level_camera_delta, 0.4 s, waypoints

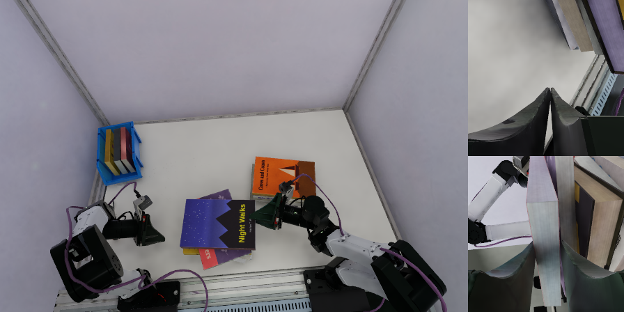R 46 808 291, -94 11 32, 11 99 -2, 25. L -267 891 249, 82 53 22, 55 -63 -55, 0. Camera 976, -2 84 54, 100 2 0

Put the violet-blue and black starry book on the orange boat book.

R501464502501501505475 L500500500500500500500
